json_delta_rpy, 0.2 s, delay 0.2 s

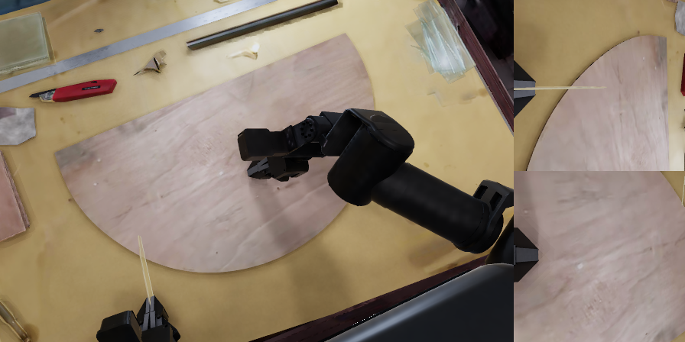R 362 -19 23, 11 55 -83, 99 -17 2, 0. L 189 242 66, 67 -5 -74, -4 -100 3, 2. Camera 167 57 822, 24 -9 -97, -37 -93 0

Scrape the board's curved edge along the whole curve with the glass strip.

{"left": {"position": {"x": 0.0, "y": 0.3, "z": 0.6}, "rotation": {"roll": 0.3, "pitch": -0.1, "yaw": 0.3}, "grip": 0.00}}
